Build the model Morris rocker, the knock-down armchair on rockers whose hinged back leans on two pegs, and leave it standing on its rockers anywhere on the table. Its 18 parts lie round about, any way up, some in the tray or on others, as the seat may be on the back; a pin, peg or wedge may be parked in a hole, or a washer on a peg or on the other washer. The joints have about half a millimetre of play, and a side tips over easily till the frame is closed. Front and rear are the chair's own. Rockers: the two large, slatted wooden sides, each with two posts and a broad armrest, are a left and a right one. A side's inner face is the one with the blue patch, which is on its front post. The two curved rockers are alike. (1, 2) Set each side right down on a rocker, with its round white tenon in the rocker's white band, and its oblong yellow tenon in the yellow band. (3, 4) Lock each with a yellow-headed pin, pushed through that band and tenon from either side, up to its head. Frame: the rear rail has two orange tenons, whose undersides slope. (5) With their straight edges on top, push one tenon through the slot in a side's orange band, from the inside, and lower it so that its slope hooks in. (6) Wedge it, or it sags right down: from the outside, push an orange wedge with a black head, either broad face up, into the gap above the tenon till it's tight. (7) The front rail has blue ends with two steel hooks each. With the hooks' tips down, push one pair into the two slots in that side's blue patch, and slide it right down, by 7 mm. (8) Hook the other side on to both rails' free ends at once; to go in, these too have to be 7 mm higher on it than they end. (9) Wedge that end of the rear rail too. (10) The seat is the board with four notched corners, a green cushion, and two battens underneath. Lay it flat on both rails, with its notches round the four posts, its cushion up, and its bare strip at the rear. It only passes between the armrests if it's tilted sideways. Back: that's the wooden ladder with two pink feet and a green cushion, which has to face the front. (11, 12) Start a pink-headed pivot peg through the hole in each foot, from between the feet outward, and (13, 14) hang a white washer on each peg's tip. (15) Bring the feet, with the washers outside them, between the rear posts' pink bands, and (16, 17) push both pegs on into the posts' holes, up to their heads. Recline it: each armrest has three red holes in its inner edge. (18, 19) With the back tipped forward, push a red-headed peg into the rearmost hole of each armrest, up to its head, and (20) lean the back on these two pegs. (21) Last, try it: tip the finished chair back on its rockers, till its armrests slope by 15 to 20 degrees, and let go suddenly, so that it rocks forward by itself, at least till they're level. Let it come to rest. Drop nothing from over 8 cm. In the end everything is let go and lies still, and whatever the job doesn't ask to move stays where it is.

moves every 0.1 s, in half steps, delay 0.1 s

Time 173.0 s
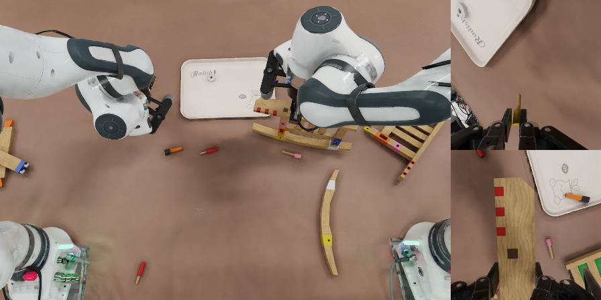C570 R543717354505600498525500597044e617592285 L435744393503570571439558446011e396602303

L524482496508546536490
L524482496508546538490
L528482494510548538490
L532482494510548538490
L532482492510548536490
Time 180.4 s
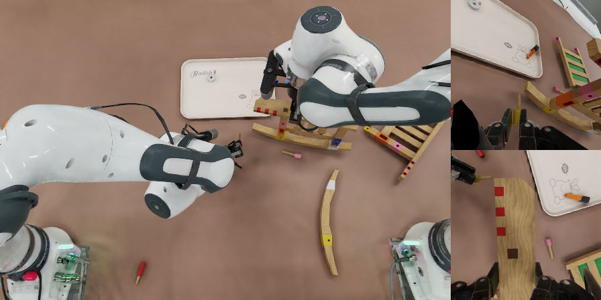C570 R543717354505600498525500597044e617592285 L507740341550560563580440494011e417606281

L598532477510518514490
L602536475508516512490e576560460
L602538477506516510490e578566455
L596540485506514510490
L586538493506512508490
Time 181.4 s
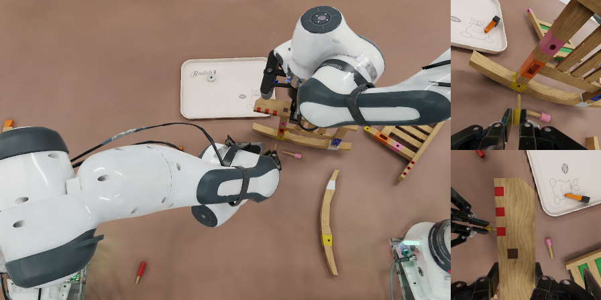C570 R543717354505600498525500597044e617592285 L531748337551560561584450479011e434621273

L514524514
L510522514e528540464
L510520514e530542458
L512518514
L516516510
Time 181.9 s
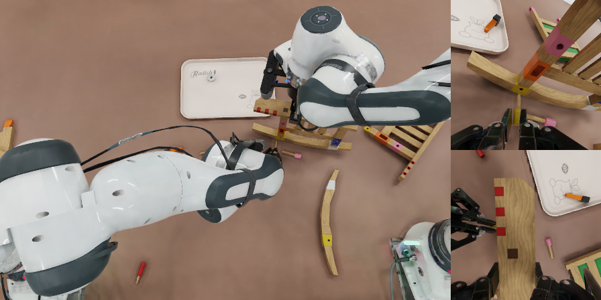C570 R543717354505600498525500597044e617592285 L532751340550561562584450480011e437625270

L514518510
L510514510e520536470
L506508510e518530470
L506504506
L508504500
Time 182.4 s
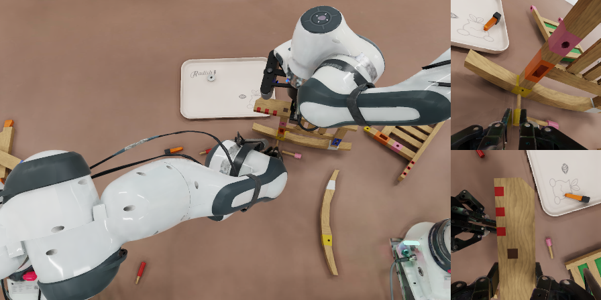C570 R543717354505600498525500597044e617592285 L533753341550560562584450480011e440629267

L506504498
L504502502
L502502504
L502502504
hold
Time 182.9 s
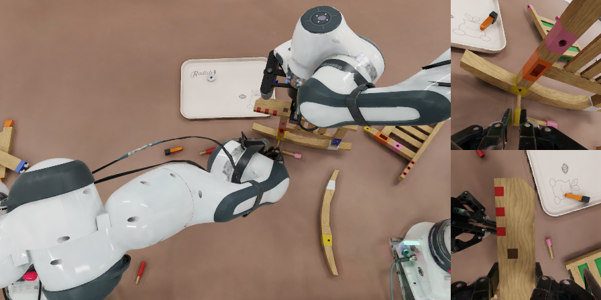C570 R543717354505600498525500597044e617592285 L533753341552560561584450478011e441631265

hold
hold
hold
hold
hold
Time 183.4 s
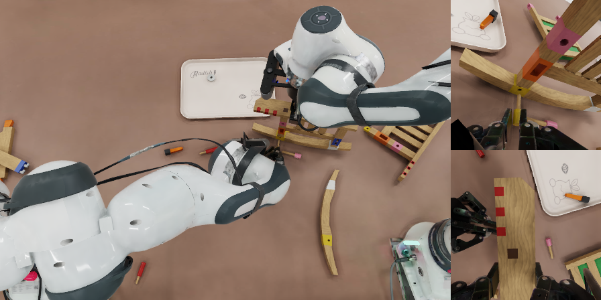C570 R543717354505600498525500597044e617592285 L534753342552560561584450479011e441632264

hold
L500498502502500500490
L500498504
L502498506e506516476
L502498508e508520474
L504500506
L508506502
L508510502
L506510504
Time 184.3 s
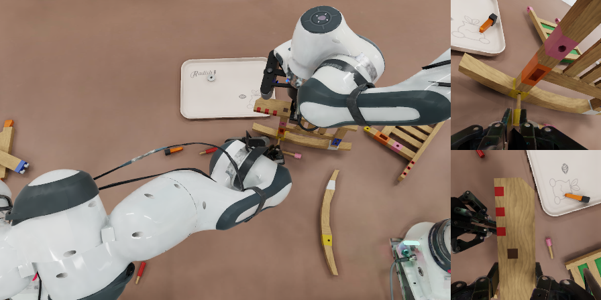C570 R543717354505600498525500597044e617592285 L534753342552560561584450478011e442633262

L504510506e508520488
L502508506e508518488
L500508504
L500506502
L498506502
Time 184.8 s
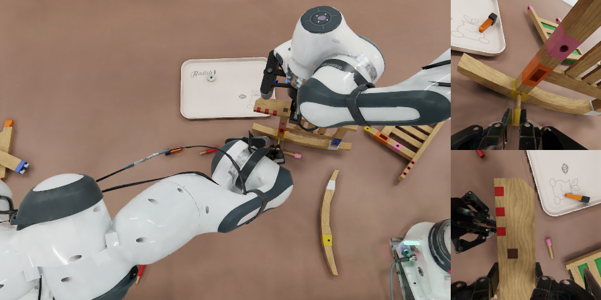C570 R543717354505600498525500597044e617592285 L534753343552560561584450478011e443635261

L498502502
L498500504
L498498504
L500498502
hold
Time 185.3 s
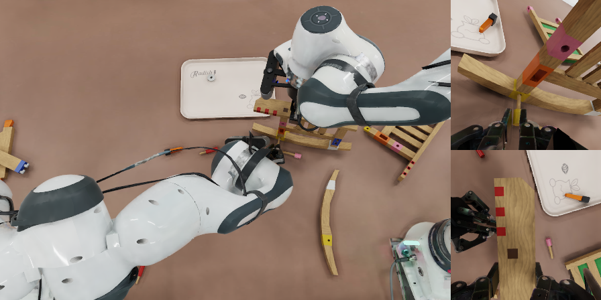C570 R543717354505600498525500597044e617592285 L534753343552560561584450478011e443635260

L502498502
L504500502
L504500502
L504502502
L504504502
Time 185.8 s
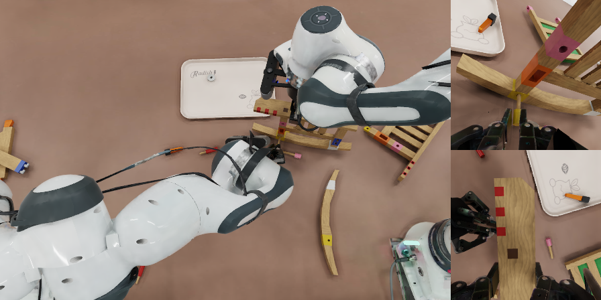C570 R543717354505600498525500597044e617592285 L534753343552560561584450478011e443635261

L504508502
L502508504
L502510504
L500510506
L498508506
L498506506
L496506508
L496504508
L496504508
L498504510
L498504510
L500504512
L500504512
L502504514
L502504514
L502504512
L502504514
L502504514
L502504512
L500504512
L500504510
R498500496 L498504508
